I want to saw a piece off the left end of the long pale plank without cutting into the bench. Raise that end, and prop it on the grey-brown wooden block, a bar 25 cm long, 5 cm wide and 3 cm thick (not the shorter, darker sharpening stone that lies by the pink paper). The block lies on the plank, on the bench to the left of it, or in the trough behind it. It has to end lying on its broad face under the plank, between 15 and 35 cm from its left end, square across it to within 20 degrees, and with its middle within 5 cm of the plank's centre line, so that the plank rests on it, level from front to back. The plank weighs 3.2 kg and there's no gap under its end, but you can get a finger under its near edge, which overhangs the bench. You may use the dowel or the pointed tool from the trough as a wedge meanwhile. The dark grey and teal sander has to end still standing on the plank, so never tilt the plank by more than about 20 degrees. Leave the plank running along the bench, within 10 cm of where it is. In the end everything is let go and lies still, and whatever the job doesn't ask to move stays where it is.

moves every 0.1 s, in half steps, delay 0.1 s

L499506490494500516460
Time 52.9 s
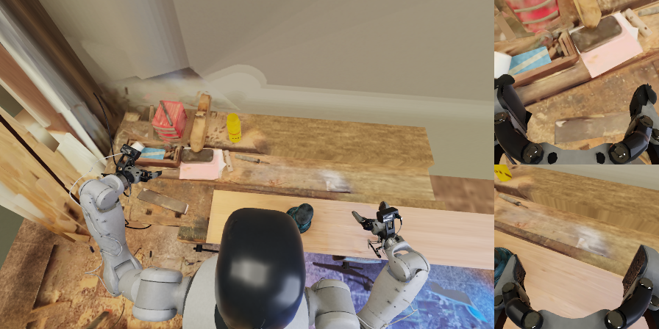C567 R623739310472527592596499529121e597752194 L401739355536561571589499455120e392742246

L500514478490500529460
L505516475487500537471e454456472
L505518475485500536490e445442470
L503520473484502538500
L505522475484502538500
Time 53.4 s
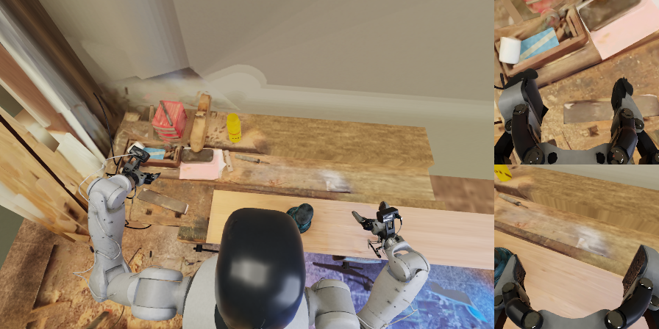C567 R623739310472527592596499529121e597752194 L401742350518574565588518455080e385735242

L511522481489506534500e460442488
L514524483492510530500e458434484
L518538488497522522500
L528544497504534512500
L531550501506536509500e495492472
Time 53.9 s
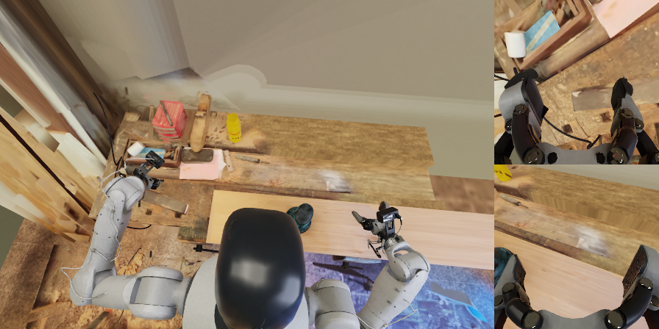C567 R623739310472527592596499529121e597752194 L404748347505580560575536445080e378725240

L531550504506536506500e495490479
L527554503503536509500
L525552505504534508500
L524548500506536506500
L519544496506536506500
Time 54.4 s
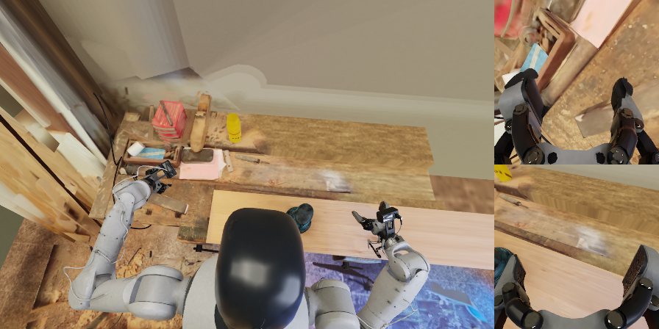C567 R623739310472527592596499529121e597752194 L412759349520576561550546426080e378725236

L511538491503534507500e484470492
L504532486503534507500e477452494
L492528480488530514500
L490526476476526515500
L485510483477526516500
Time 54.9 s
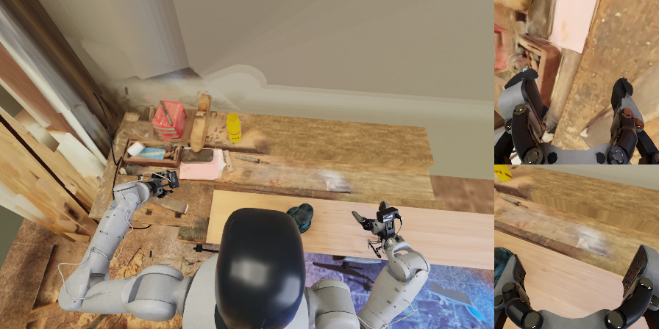C567 R623739310472527592596499529121e597752194 L414767346532580551522546414080e375717237

L482508481477524516500e475390548
L476504474477524516500e480378547
L465504469475526519500
L467502463484520516500
L474496478493512510500e499450504
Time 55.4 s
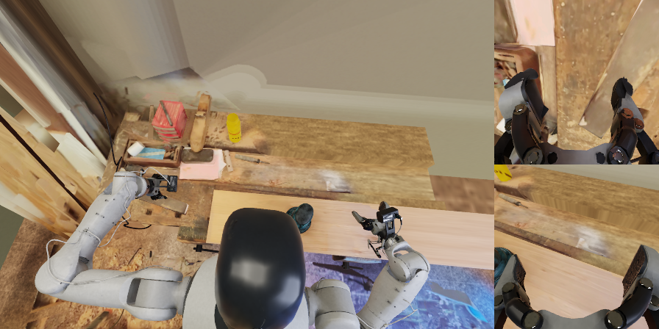C567 R623739310472527592596499529121e597752194 L411769339530591528497530405080e371696247

L484498492497504505500
hold
hold
hold
hold
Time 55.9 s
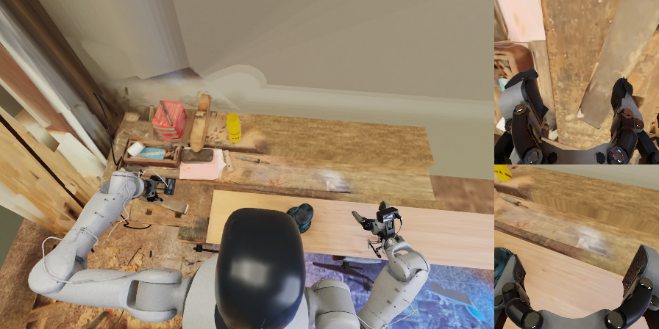C567 R623739310472527592596499529121e597752194 L408769337528593525492528404080e371690247

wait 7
L495500497e500494500
L475500488495498504500e501474498
L451500479493498507500e504446498
L436498474491500511500e510422507
L435494471487502513500e520406521
L449492475483508515500e532402538
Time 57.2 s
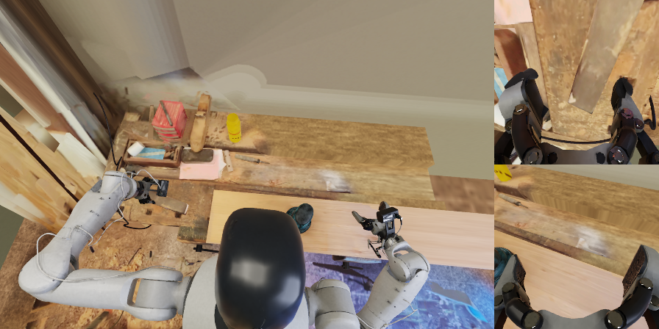C567 R623739310472527592596499529121e597752194 L399768333524595520491523403080e373679248

L470494480481516514500e545408559
L495498487481522511500e555420573
L517506490479526510500e559438581
L532514492479526505500e556460578
L536518490483520503500e547478563
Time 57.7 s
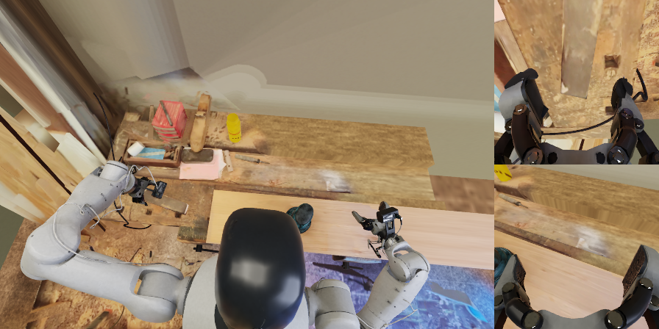C567 R623739310472527592596499529121e597752194 L397766329517598502474506404080e383659262

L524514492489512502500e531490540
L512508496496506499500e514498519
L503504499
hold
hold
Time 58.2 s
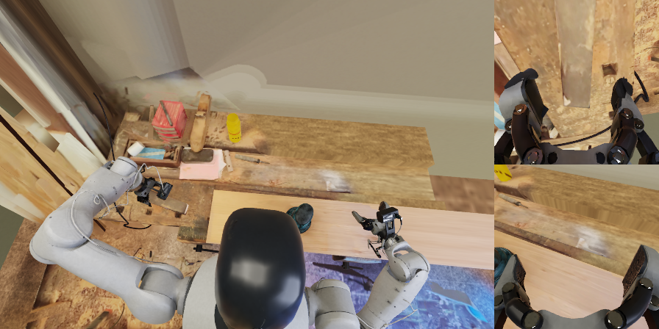C567 R623739310472527592596499529121e597752194 L401768328517598494466500406080e389656270

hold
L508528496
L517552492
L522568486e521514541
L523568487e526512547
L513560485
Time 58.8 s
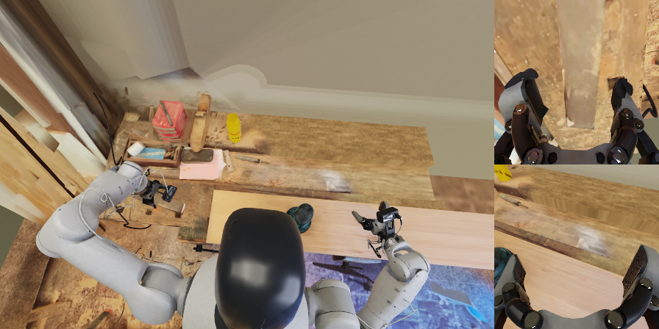C567 R623739310472527592596499529121e597752194 L404777328517598496467502406080e390659274

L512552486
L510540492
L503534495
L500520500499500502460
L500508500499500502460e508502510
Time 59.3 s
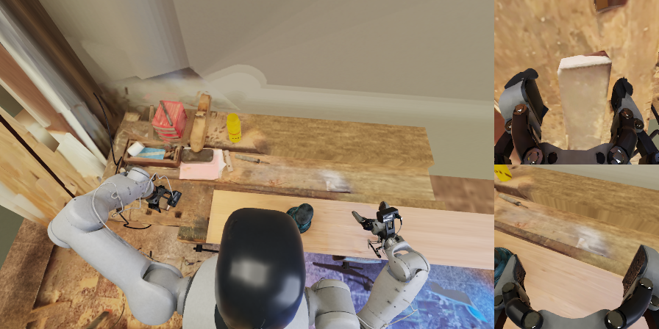C567 R623739310472527592596499529121e597752194 L405787326516598494466500406074e392663280

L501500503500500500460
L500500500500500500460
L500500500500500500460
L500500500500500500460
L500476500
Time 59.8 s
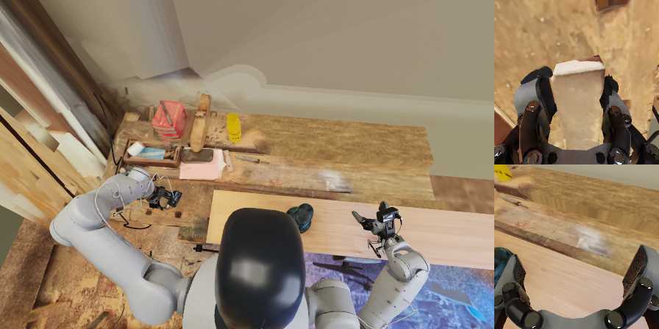C567 R623739310472527592596499529121e597752194 L406788326516598494466500406052e393663280

L500452500
L502430504
L502422504
L501450506e514464486
L501482506e514482500
